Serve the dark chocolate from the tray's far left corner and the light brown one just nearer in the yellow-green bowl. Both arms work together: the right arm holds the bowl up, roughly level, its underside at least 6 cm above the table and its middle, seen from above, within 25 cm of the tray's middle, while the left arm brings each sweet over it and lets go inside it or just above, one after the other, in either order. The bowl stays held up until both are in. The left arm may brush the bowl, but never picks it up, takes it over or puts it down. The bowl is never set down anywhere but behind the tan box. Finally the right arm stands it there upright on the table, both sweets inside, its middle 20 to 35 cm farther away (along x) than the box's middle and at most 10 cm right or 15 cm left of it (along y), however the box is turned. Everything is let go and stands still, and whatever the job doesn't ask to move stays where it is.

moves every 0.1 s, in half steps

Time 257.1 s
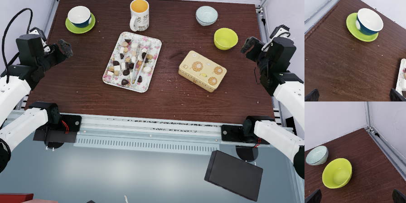C570 R613652373519542589591526468095 L410663371501561580589464527094

R500504506496496500500 L513500505498504501500
R501508513494490500500 L529502512499508503500
R502514525486482502491 L555500523497516503492
R503510538483474501491 L573494535498520505492
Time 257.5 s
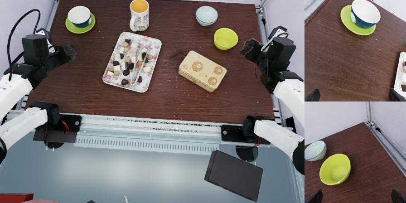C570 R614655373516547587592526469092 L414665371504563577591466523092

R498494538488476498494 L554480536504512505495
R493488540490470497492 L558460547512512504493
R490492539488468498492 L562452552514512503493
R497496540488468498494 L571452557514514503500
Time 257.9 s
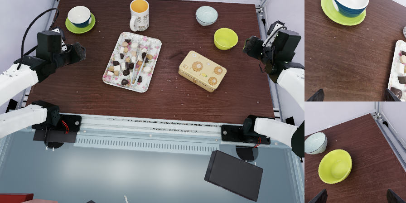C570 R615658379505556583594524477079 L426669374511569571595471513081

R496498543487468499492 L578458559512516502493
R493500542485464500492 L577462557512516502493
R493498540487466499495 L575460556512516502500
R495500541484466498492 L579462556510518503493
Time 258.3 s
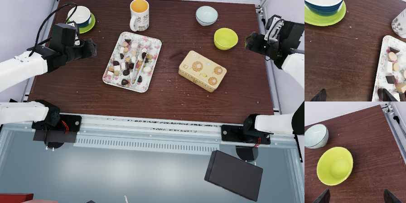C570 R616661384496563578596524486072 L436669379516571569596473505074

R494504537484464498492 L584462556510520503493
R493504535484466498495 L580464554510520503500
R495506535483466501492 L584466552508522503493
R494508533481464501492 L588470550508524503494
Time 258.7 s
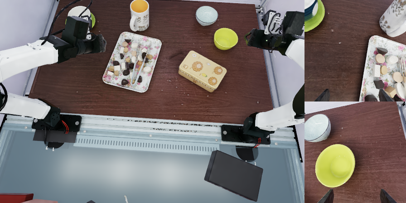C570 R616664391484571569597523499060 L449668386521572566597476494064

R496506532483466501494 L587470549507524501500
R497510529481466501492 L592474544503526503493
R494512526481466501492 L591476543503526503493
R495510526481466501495 L589476539502526504495
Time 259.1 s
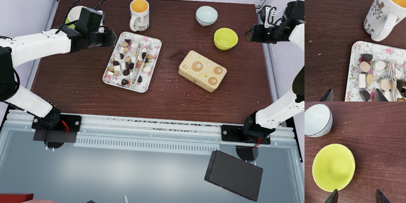C570 R616666397475577559597524510050 L461667392526573563596479484056

R496510521482468503493 L578480531501524502495
R495508515484472502494 L564486524499522503495
R494504511486476503500 L553486519499518503500
R492502507488478503500 L547484515501516502500
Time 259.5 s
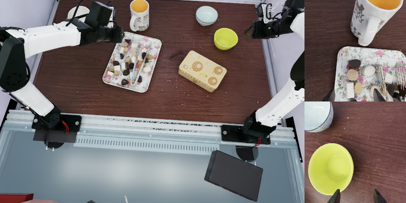C570 R617669401469581550595525518044 L469668396530574560595480477051

R493498503491484504500 L539484510500514500500
R494496502493486503500 L533484508502512499500
R494496502493488505500 L532482509502510499500
R496496506495488504500 L532482510502510499500
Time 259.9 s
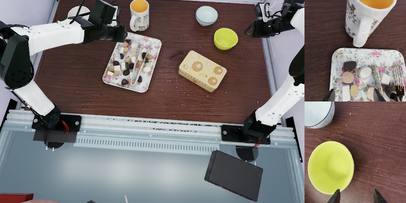C570 R616670402467583545594526522044 L472668397531575558595481473051

R496496506495488504500 L535482512502510499500
R498496505495488504500 L533482512502510499500
R498494505495490504500 L532482510502510499500
R497492503498492505500 L526482506502510499500
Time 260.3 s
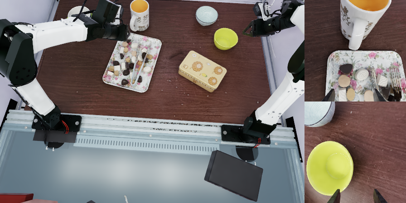C570 R617670403465584541593527525044 L475668398532576556594482471051

R496492500500494504500 L521482504502508499500
R496490500500494504500 L517482504503506497500
R496490502502496504500 L517482504503506497500
R496490502 L517482504503506497500
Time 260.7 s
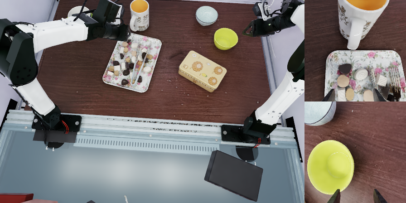C570 R616670403464584540593527526044 L476668398533576556594482470051

R498492501 L518482506503504497500
R498494501 L515484505
R499496503 L510490504
L504498500
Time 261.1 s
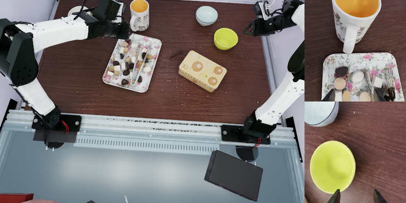C570 R616669403462583540592528527044 L478666399535575556593481468051

hold
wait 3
R494510502 L497510510504500505500
R488520507 L497522519510500509500
R478536515 L493544535520498518500
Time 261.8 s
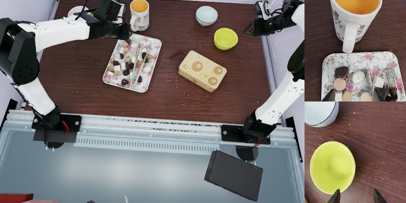C570 R616670403462583540592529527044 L478668399534576556593483467051

R475550523 L493558551530498525500
R468558526 L488566550531496524500
R466562523 L483570544529494523500
R474556521 L482562529522494517500
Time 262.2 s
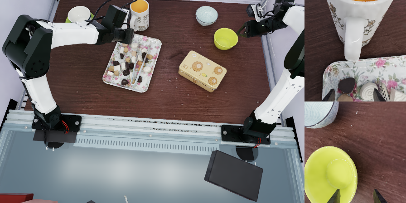C570 R612677407461583539591529529044 L478679405527573562593496465051

R482548520 L486548523517494510500
R488542518 L486538514513494505500
R492534512498504496500 L489532509512494502500
R494530507498504496500 L487532505507494501500
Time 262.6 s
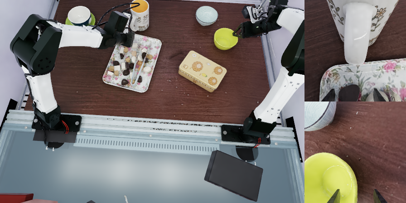C570 R610681409460583540591530529044 L478684407525571565594499465051

R494526502498504496500 L487530505507494501500
R495522504498504496500 L488528503505496502500
R493520503498504496500 L486526502505496502500
R492524501498504496500 L486526502503494503500
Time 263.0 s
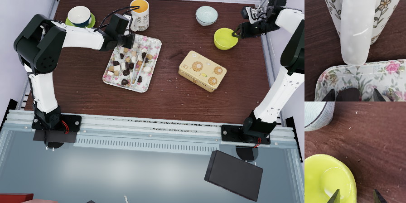C570 R610682410460583540591530529044 L479687408526570566593499464051

R493526503498504496500 L486528502503494503500
R494522502498506496500 L485524500503494503500
R496522500496506495500 L485518500503494503500
R497520497496506495500 L484512498503494503500
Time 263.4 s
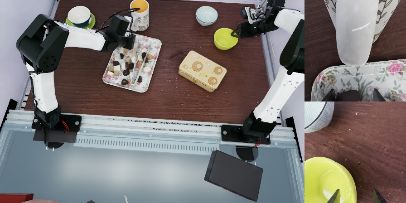C570 R609683411460582540591530529044 L479689408526570566593499464051

R496518495496504495500 L484512498503494503500
R498518494496504495500 L484512498503494503500
R498518496497504497500 L484512498503494503500
R498516496 L484512498502496504500
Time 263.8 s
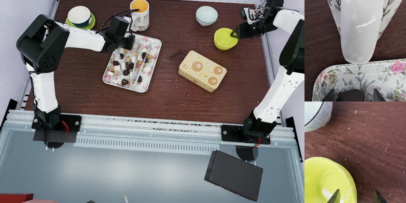C570 R609684411461583540591529528044 L478690408525569568594500465051

R498512496 L489506500
R499506498 L492506497
L495506498
L495506498
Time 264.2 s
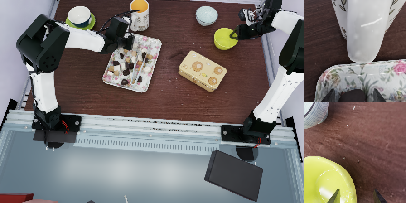C570 R609686410462584540592529527044 L477690408524569569594501466051

L497504497
L497504497
L497504497
L497504497
L498504496
L498504496
L498504496
L498504496
L498504496
L498504496
L498504496
L498504496
L500504496
L498504496
L498504496
R500498500500500500495 L498504496498500501495
R500498500500500500495 L498504496498500501495
